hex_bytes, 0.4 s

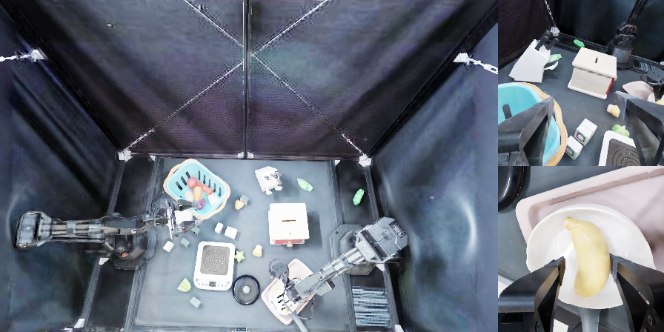R 157 1218 16, -18 98 -11, 85 21 48, 43. L -169 1015 297, 96 14 26, 29 -25 -93, 62. Camera 1243, 2 90 44, 100 -2 0

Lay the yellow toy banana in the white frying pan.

8007E26707F7800800498800800800800800800000
